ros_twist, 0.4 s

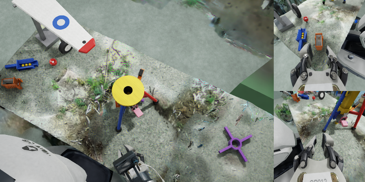R 245 -120 81, 46 82 -34, 87 -49 0, 17. L 240 433 53, 53 -75 -39, -82 -57 0, 46. Camera 176 -213 956, 30 17 -94, 48 -88 0

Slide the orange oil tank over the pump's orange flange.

right_twist: {linear: {x: 0.000, y: 0.000, z: 0.000}, angular: {x: 0.00, y: 0.00, z: 0.00}}
right_gripper: {position: 0.017}
left_twist: {linear: {x: 0.034, y: -0.048, z: -0.024}, angular: {x: -0.03, y: 0.00, z: 0.00}}
left_gripper: {position: 0.040}
